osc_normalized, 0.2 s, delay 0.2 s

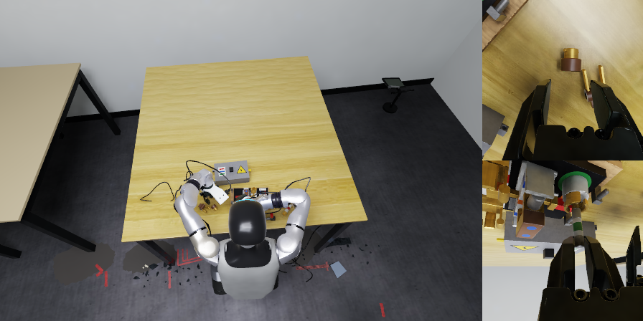R 279 30 86, 54 33 -77, -48 87 3, 9. L 284 154 59, -21 -7 -97, -69 71 10, 38. Camera -199 20 1181, 53 -1 -85, -3 -100 -1

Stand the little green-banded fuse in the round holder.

[0.001, -0.002, -0.002, 0.000, 0.000, 0.000, 1.00, 0.000, 0.000, 0.000, 0.000, 0.000, 0.000, 0.05]
